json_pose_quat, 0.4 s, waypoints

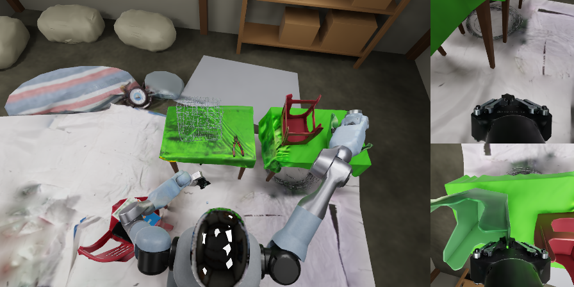R 674 -637 710, 38 -23 -90, 4 97 -23, 5. L 451 67 301, 19 -53 -82, -94 -33 -1, 0. Camera -4 18 1773, 47 2 -88, 7 -100 1
{"right": {"position": [0.674, -0.637, 0.710], "rotation": [0.194, 0.000, 0.974, -0.116], "gripper": 0.005}, "left": {"position": [0.451, 0.067, 0.301], "rotation": [0.169, 0.779, -0.553, 0.245], "gripper": 0.000}}

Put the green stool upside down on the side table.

{"right": {"position": [0.682, -0.639, 0.715], "rotation": [0.198, -0.007, 0.972, -0.123], "gripper": 0.000}, "left": {"rotation": [0.169, 0.779, -0.553, 0.244]}}
